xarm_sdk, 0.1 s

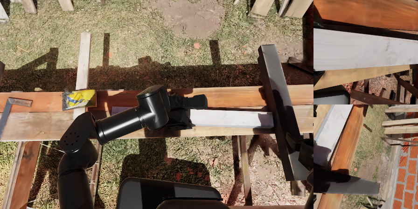R 358 -433 193, 75 30 -59, 37 -93 -1, 105. L 446 -95 21, -3 -56 -83, -100 6 0, 63. Camera 159 60 1014, 33 -1 -94, -2 -100 0
right.set_servo_cartesian([357.8, -432.8, 192.8, -179.3, -53.9, 21.0])
right.set_gripper_position(850)
left.set_servo_cartesian([445.6, -95.4, 21.4, 179.9, -33.9, -93.4])
left.set_gripper_position(511)

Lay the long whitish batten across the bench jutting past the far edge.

left.set_servo_cartesian([445.3, -95.0, 35.5, 179.8, -33.8, -93.3])
left.set_gripper_position(179)
